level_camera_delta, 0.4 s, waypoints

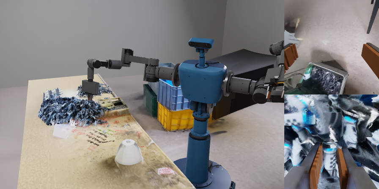R -393 746 1905, -7 99 -10, 84 1 -55, 14. L 638 454 1218, -36 74 -56, -51 35 78, 68. Base. Camera 815, 0 34 94, 100 0 0

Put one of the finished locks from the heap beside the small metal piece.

R501448500500500499491 L500500500 B500500500
